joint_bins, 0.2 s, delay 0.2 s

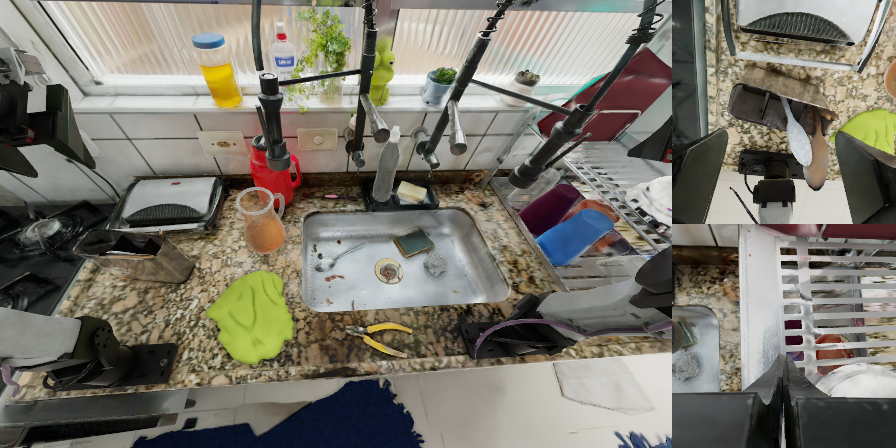R joints -54 72 83 -53 -38 -37, 254 -602 316, 84 -12 -53, -6 -99 13, 0. L joints 10 85 105 -87 3 0, 267 437 296, 41 1 -91, 15 -99 5, 87. Camera -83 0 561, 60 -7 -79, -7 -100 3

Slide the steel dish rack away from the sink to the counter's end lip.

144 102 102 140 149 135 0 129 127 122 129 126 115 255
